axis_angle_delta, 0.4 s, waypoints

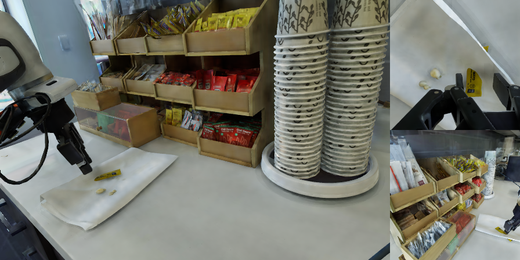R 412 65 51, 21 -11 -97, 46 89 0, 44. Camera 206 -510 333, 66 65 -38, 66 -74 -12

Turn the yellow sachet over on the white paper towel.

position: 0.1 0.0 -1.2; rotation: 0.63 -0.42 -0.65 0.4; gripper: 4.2
